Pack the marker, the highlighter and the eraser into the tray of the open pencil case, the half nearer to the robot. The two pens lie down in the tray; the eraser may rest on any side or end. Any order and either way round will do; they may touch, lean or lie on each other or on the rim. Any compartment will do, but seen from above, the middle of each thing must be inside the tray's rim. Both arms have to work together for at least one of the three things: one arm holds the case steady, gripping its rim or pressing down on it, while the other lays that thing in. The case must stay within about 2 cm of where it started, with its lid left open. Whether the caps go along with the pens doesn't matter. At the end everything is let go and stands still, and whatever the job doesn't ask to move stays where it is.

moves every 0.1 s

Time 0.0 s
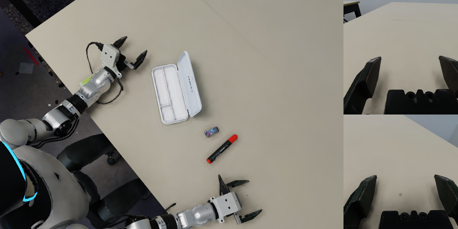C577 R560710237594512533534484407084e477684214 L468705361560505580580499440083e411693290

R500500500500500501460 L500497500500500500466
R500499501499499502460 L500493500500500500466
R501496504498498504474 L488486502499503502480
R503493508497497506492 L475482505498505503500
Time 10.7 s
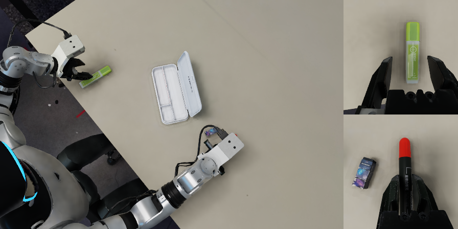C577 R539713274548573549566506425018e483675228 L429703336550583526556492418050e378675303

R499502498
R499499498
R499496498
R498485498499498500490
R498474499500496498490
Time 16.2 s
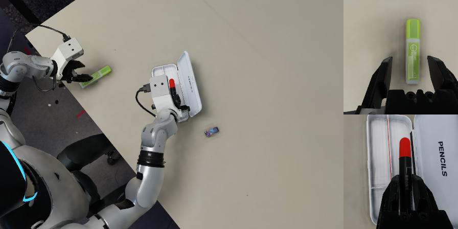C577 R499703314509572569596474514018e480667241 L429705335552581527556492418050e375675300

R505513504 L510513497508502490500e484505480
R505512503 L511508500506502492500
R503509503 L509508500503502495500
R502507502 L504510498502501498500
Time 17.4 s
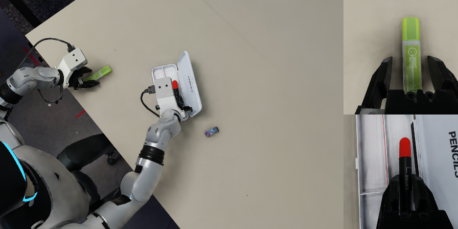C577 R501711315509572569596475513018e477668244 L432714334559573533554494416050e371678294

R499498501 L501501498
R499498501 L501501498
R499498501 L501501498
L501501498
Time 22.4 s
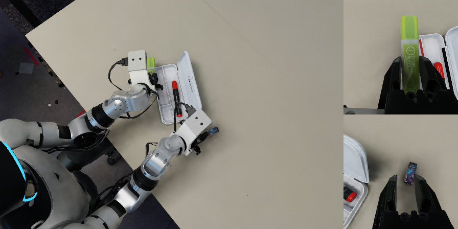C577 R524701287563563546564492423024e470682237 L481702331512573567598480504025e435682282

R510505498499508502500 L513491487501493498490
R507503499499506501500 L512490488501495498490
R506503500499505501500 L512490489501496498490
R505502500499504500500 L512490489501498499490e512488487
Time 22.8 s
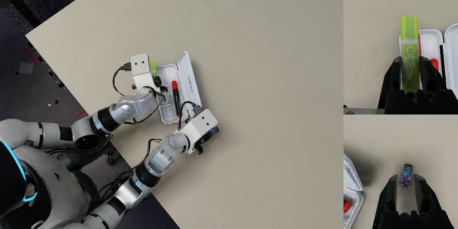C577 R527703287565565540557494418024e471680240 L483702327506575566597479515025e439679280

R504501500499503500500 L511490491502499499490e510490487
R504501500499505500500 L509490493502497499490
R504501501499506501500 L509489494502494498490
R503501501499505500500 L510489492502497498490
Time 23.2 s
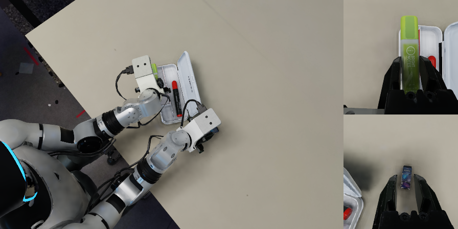C577 R528704287565566536551496414024e471678242 L485702325501577564595479523025e442676277

R502501499 L508490494503500499490
L508489496504502499490
L508488497504502499490
L508487497504503498490
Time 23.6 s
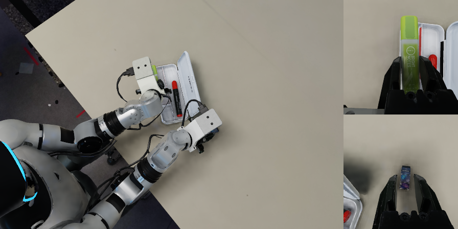C577 R529704287566567535550496413024e471678242 L485703325500577563595480525025e442675277

L508487497504503498490
L508487497504503498490
L509488496504503499490
L509488496504503499490
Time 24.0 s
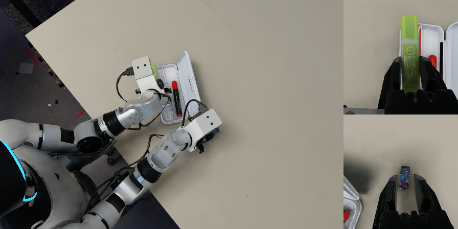C577 R529704286566566534550495413024e470678242 L485703325500577563595480525025e442675277

L508488496504503499490
L508487496504504499490
L508487497504504499490
L508488497504503499490
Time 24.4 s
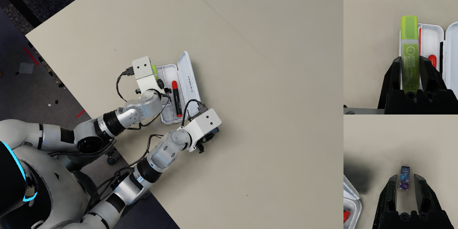C577 R529704287567566534550495413024e470678242 L485702325500577563595480525025e442675277

L508489496504503499490
L508489496504503498490
L509488496504503498490
L509487497504503498490
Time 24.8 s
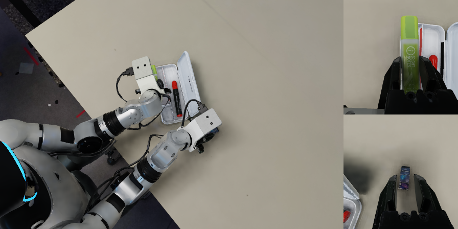C577 R529704286567566534550495413024e470678242 L484703325500577563595480525025e442675277

L509487497504503499490
L509487496504504499490
L509488496504504499490
L508488497504503498490
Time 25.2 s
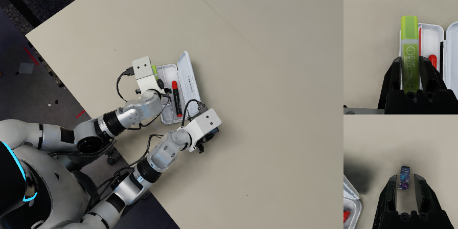C577 R529704286567566534550495413024e470678242 L485703325500577563595480525025e442675277

L508488497504503498490
L509488496504503498490
L509488496504503499490
L508488497504503499490
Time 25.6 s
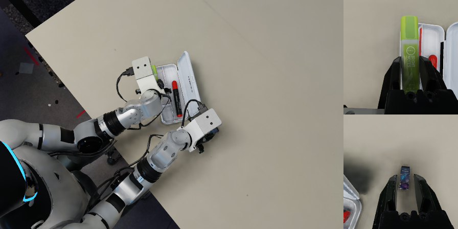C577 R529704286567566534550495413024e470678242 L484703325500577563595480525025e442675277

L509488496504504499490
L509487497504504498490
L509487497504503498490
L508488496504503498490
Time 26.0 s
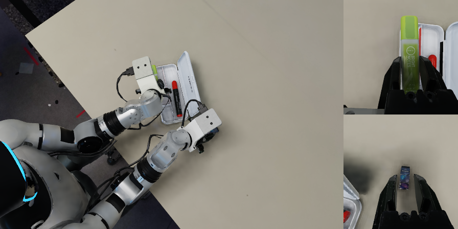C577 R529704286567566534550495413024e470678242 L485703325500577563595480525025e442675277

L508488496504503499490
L508488497504503499490
L509488497504503499490
L509488496504504498490
L509487497504503498490
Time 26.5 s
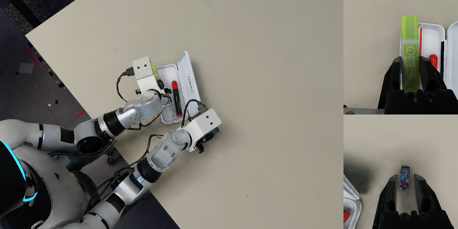C577 R529704286567566534550495413024e470678242 L484703325500578563595480525025e442675277

L509487497505503498490
L509487496504504499490
L509487497504504498490
L509487497504504498490
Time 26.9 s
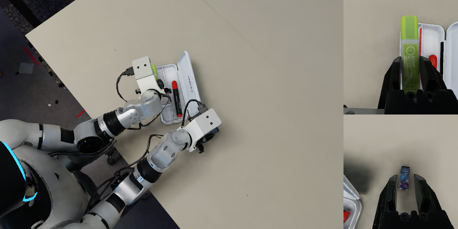C577 R529704286567566534550495413024e470678242 L484703325500577563595480525025e442675277

L509488496504503498490
L509489496504504499490
L509489496504503499490
R500502500500500501521 L510490496504504499490
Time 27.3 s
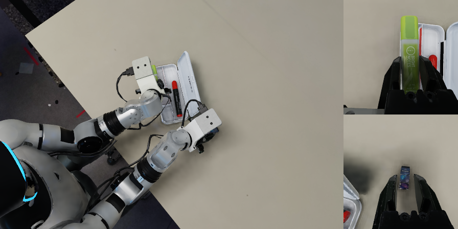C577 R529704286567566534550495413024e470678242 L484703325500577563595480525025e442675277

R500504499500500501521 L511490496505504498490
R501512499500501501511 L514493497506505498490
R502516499501502501500 L515496498507505498490
R502513499 L514495497506505498490
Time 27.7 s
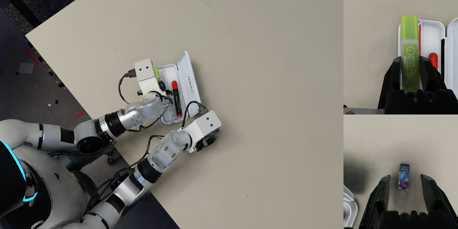C577 R529707286567567533549495413044e470679242 L486705324501577564595480523025e442675277

R502511500 L513492499506504498490
R502511500 L512492499505504498490
R502511500 L511494499505504498490
R503510500 L511493500505504498490
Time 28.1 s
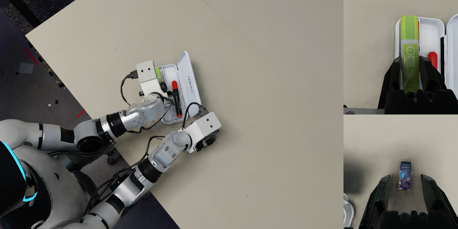C577 R530711286567567533548496412044e470679241 L487707324503576565595478522025e443675277

R503509499 L510493500504503499490e505494496
R503509499 L509494500504503499490e505493496
R503508499 L509494500504502499490
R503506499 L509493499504503499490
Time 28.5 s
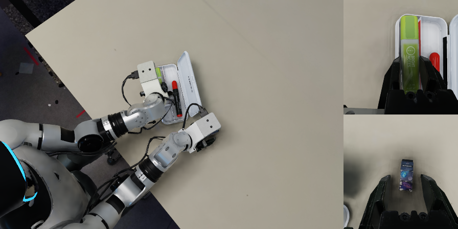C577 R530714286566567533548496412044e470680241 L488709325502576565595479522025e443674277

R503503499 L509490498504503499490
R503501498 L508489499505503498490
R502500498 L508489499505503499490
R502499498 L508488499504503499490
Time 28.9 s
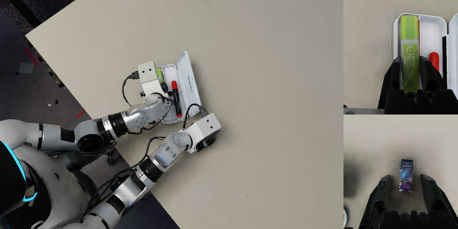C577 R530715286567567533548496412044e470680241 L488710325503576565595478522025e443674277

R502499499 L508488498504503499490
R502500498 L508488498504503499490
R502500498 L508487499504503499490
R502499499 L508488499504503499490
L508488498504503499490
R502500499 L508488498504503499490
R502500499 L508488498504503499490
R502500498 L508488498504503499490
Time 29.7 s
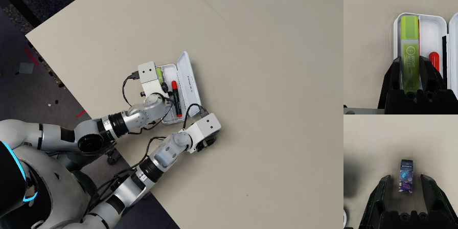C577 R530715286567567534548496412044e470680241 L488710325503576565595478521025e443673277

R501500498 L508488498504503499490
R501500498 L508489499504503499490
R501499499 L505492500503502499490
R501500499 L503495500
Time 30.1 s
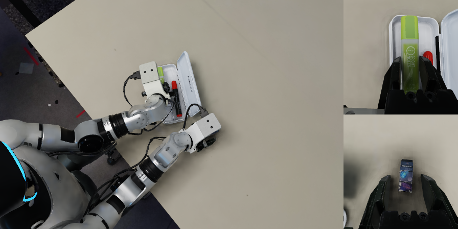C577 R530715286567567533548496412044e470680241 L489707325504574567595477519025e444673277

R501500499 L502497500
L501498499
L501498499
hold
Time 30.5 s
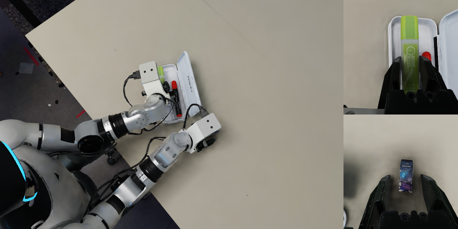C577 R530715286567567533548496412044e470680241 L489707325505574567595477519025e444673277

hold
hold
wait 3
L499503501499499500490
L497505502498498500490
